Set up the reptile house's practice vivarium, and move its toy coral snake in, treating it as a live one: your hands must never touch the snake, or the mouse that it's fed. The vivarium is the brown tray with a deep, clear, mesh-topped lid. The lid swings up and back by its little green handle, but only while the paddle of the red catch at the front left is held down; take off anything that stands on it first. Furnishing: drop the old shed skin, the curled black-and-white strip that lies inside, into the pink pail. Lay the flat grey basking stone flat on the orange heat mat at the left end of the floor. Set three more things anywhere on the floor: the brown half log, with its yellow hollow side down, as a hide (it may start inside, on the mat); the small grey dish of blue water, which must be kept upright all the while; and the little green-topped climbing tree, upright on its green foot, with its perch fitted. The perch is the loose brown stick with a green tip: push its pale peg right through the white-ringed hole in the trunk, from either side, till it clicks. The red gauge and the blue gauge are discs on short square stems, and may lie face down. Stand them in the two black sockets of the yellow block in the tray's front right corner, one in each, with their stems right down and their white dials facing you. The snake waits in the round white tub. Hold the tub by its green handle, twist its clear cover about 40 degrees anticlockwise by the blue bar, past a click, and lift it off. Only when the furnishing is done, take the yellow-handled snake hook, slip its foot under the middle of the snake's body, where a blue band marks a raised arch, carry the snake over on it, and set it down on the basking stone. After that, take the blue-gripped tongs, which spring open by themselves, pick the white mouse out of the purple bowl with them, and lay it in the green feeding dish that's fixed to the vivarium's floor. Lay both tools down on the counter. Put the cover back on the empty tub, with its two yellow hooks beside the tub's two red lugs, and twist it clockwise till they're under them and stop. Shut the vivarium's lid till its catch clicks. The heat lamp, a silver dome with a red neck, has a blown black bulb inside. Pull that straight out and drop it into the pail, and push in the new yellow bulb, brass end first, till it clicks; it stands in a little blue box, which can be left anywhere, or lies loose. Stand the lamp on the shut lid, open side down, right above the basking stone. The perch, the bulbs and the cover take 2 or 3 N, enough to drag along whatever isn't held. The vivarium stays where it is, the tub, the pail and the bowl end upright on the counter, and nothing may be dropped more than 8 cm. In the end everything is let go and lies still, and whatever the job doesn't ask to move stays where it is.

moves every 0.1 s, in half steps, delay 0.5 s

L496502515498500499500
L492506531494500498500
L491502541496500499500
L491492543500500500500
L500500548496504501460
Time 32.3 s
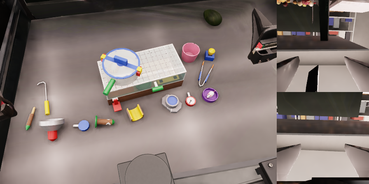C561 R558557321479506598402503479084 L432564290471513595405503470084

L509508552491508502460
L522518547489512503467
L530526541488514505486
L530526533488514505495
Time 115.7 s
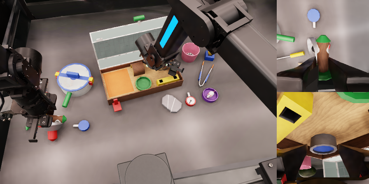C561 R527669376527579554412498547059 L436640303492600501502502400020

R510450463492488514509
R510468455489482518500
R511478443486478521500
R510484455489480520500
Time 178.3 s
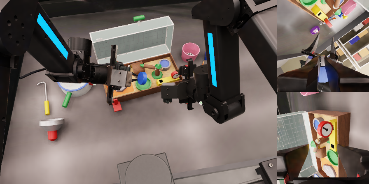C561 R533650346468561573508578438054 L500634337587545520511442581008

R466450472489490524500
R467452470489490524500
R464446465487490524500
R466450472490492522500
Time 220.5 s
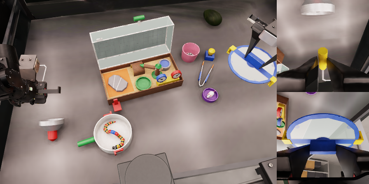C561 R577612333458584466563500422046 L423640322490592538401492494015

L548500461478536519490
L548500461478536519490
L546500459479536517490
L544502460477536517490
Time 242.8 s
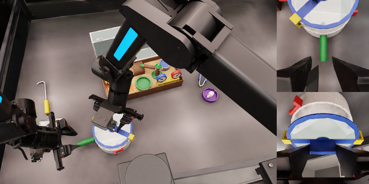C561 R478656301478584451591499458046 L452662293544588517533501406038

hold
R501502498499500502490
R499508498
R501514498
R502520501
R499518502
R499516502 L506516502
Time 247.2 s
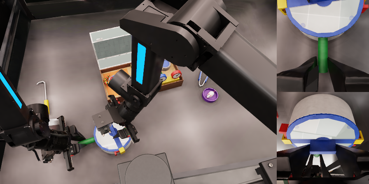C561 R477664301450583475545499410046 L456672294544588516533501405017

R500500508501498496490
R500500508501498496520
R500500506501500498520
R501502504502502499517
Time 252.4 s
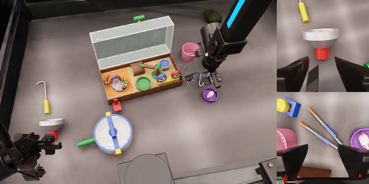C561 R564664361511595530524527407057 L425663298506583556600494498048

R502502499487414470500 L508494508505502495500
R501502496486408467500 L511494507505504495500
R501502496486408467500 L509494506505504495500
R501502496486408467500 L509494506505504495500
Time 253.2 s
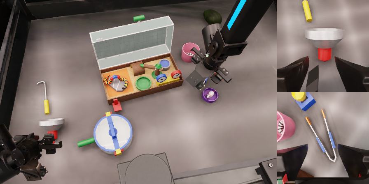C561 R566665363513594532566516427057 L424665298504582557600494503048

R502504494
R502504494
R502502494
R501502496
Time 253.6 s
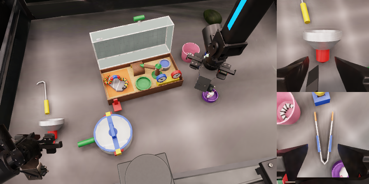C561 R566665364513594532591502458057 L425664299506581558600492502048

hold
hold
hold
R501518502
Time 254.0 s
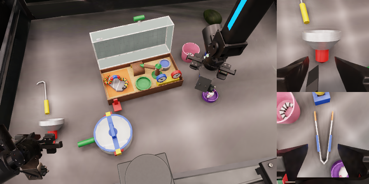C561 R566665363513594532591502458057 L426664299506581558600491501048

R503532505
R503534505
R502526507
R501520511
R502516509
R502514507
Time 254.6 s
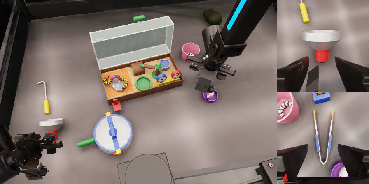C561 R566667363513594531591501458057 L426664299506581558600491501048

R501514504
R501514504
R500514506
R500508506
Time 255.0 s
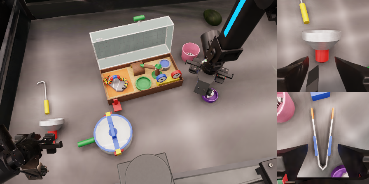C561 R567673364513594531591501458057 L426664299506581558600491501048

R501502504
hold
R500502500500500500474
R500502500500500500474
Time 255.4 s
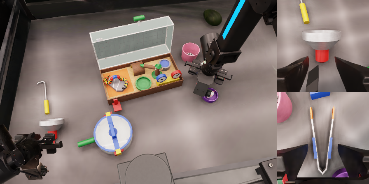C561 R567676364513594531591501458057 L426664299506581558600491501048

R496502499500500500484
R494502498
R494500498
R494500498
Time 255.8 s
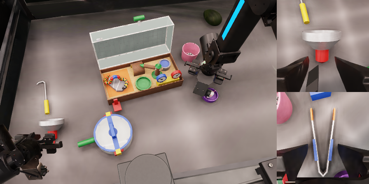C561 R567676365513594531591501458052 L426664299506581558600491501048

R494502498
R496502499
hold
hold
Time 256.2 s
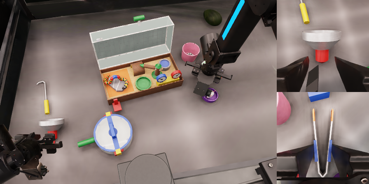C561 R568676365514594531591500458033 L426664299506581558600491501048

hold
R498486499
R499470498
R502450494498502501500
R508436500498506499500
R509444488488512507500
R510460472478518513500
R511470457471520515500
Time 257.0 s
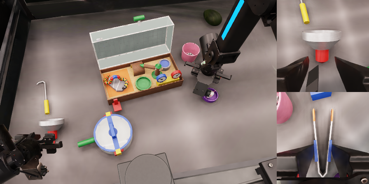C561 R566676364512594530591501459032 L425664299506581558600491501048

R508470455471520515500
R506468456471520515500
R505468458471520515500
R505470458471520515500
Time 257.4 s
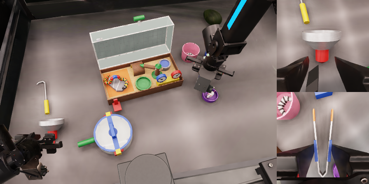C561 R565668362508596527591504458032 L425664299506581558600491501048

R505468458471520517500
R505468458471520517500
R505470460471518515500
R507478475481512507500
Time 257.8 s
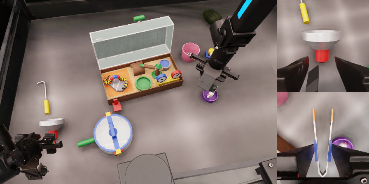C561 R564663353496600505584506446032 L425664299506581558600491501048

R508478479484510506500
R507480481486510507500
R509480482486510507500
R508482486489508503500
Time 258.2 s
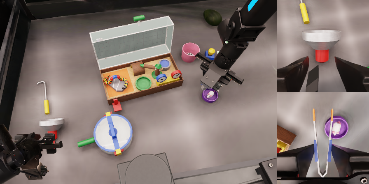C561 R563659344482598487576506436032 L425664299506581558600491501048

R508486492492504500500
R509492490492504500500
R509498490491506502500
R510502484489506503500
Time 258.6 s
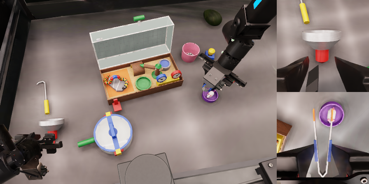C561 R562656339474594478572504430032 L425664299506581558600491501048

R510502484489506501500
R511498490494504498500
R509496496
R511496499
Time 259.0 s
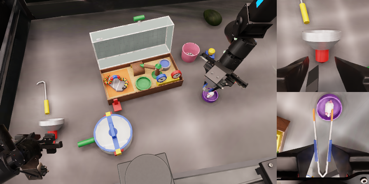C561 R561654338469592474569503428032 L425664299506581558600491501048

R511496499
R511496499
R510496501
R510496501
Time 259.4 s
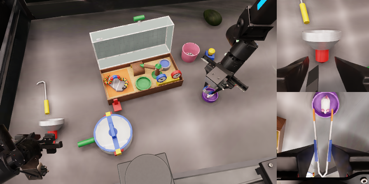C561 R561655335466589471567502426032 L425664299506581558600491501048

R508498502
R506498502
hold
hold
hold
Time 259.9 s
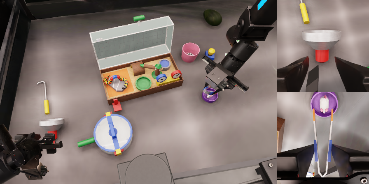C561 R561655335466589471567501426032 L425664299506581558600491501048

hold
R500510500499498504500
R498522499500496506500
R497528497500496506500
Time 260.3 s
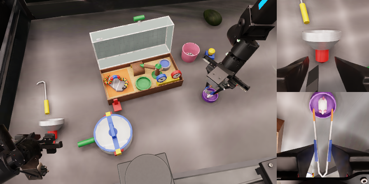C561 R562655335467590471567500426032 L425664299506581558600491501048

R495528495
R496524501
R496524501
R496524499
R496524499
R494516498
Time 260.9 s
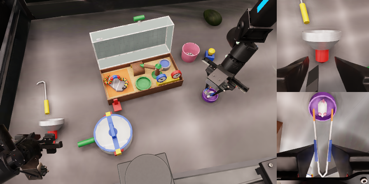C561 R563658335467589470568501426032 L425664299506581558600491501048

R494508498
R494504498501500502486
R494504498499500502486
R494504498499500502491
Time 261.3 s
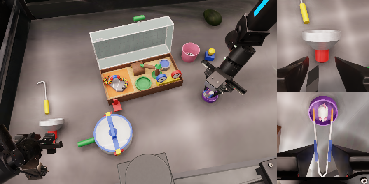C561 R563662335466589470568501427032 L425664299506581558600491501048

R495504497499500502493
R497504495499500502493
R497504497499500502493
R497492497
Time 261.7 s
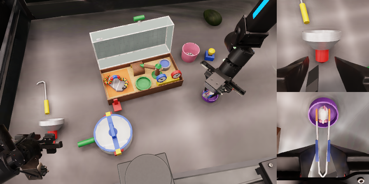C561 R563663336466589470568501427027 L425664299506581558600491501048

R497482497
R499462498
R502446507
R502440507
R503440503
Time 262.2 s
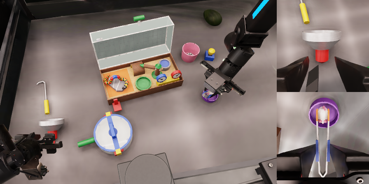C561 R562663336466589471568502427026 L425664299506581558600491501048

R504462501
R504482501
R504494499
R504494501
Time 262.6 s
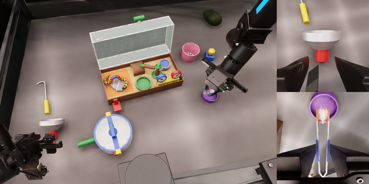C561 R562658335465589470568502426026 L425664299506581558600491501048

R505494503
R505494503
R503496503
R503498503
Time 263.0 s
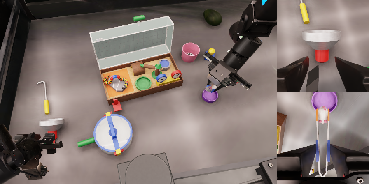C561 R562651335465589470568502426026 L425664299506581558600491501048

hold
hold
hold
hold
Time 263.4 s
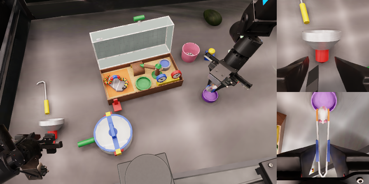C561 R562651335465589470568502426026 L425664299506581558600491501048

hold
hold
hold
R481458503
R460416504
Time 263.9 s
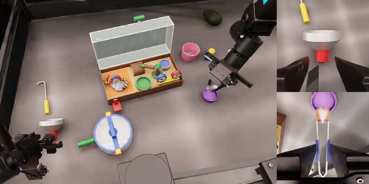C561 R562651335466589470568502426026 L425664299506581558600491501048

R442392507
R439394502
R425410501495502503490
R408424502495502503490
R403456505
R411480507
R421494508
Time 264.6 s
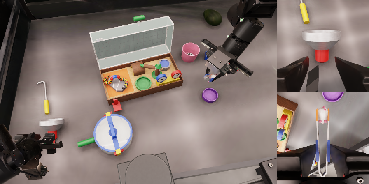C561 R557638337467590472569503428026 L425664299506581558600491501048

R447500504
R445504504
R436506508498502501490
R417506509
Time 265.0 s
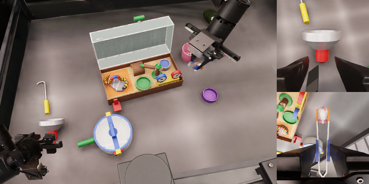C561 R540623339467590470570502429026 L425664299506581558600491501048

R441504505
R449518505
R442532507
R426540507
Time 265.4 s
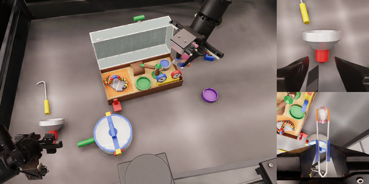C561 R529623341467590471569502428026 L425664299506581558600491501048

R445526504
R459534506499502504490
R458552509
R448566507
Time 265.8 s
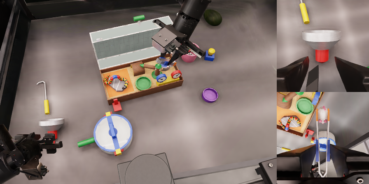C561 R520623342467590470570502428026 L425664299506581558600491501048

R460544502
R462544504
R460554510
R453570504
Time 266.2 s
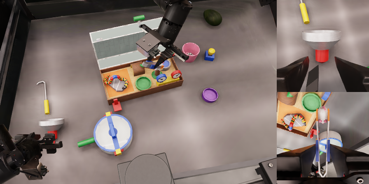C561 R509631344468590470570501428026 L425664299506581558600491501048

R466548497
R480542499
R486546505
R489548501
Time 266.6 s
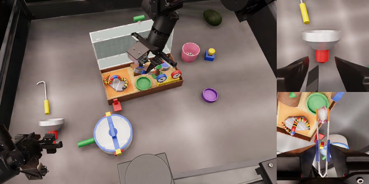C561 R503640345468590470570501428026 L425664299506581558600491501048

R492540498
R490528499
R490524499
R492516498
